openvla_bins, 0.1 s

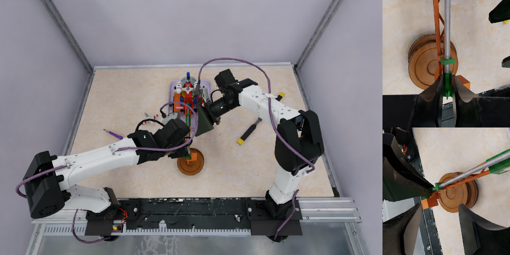R 28 10 786, -81 46 36, 26 -27 93, 54. L -19 86 791, 37 -5 93, 90 -21 -37, 12. Camera 855, -2 -49 -87

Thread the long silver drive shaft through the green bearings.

128 128 128 128 128 128 156 128 126 129 128 128 128 0
